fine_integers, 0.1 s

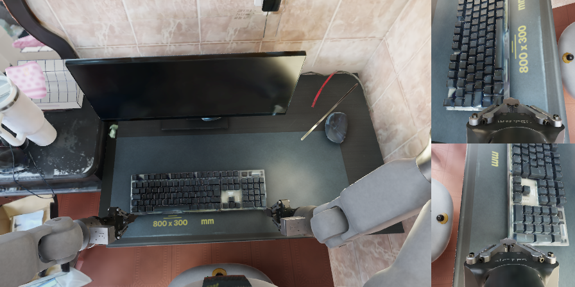R 294 -152 11, 34 38 -86, 93 1 36, 0. L 296 258 11, 34 -38 -86, -93 0 -37, 0. Camera 92 16 992, 41 -2 -91, -5 -100 0
29448,-15162,1150,-20513,-22208,-8182,0,29614,25815,1146,20534,-22236,8288,0

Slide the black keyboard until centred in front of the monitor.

29921,-15156,1159,-20524,-22253,-8325,0,29967,25916,1232,20581,-22275,8359,0
